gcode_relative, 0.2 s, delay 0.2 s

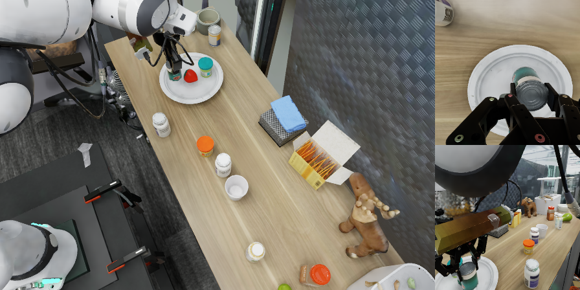R 527 355 98, 0 0 -100, 0 100 0, 44. Camera 376 -274 813, 19 40 -90, 90 -44 0

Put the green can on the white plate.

G91 G1 X-0.5 Y-0.4 Z-14.6 A0.0 B0.0 C0.0 S4.4
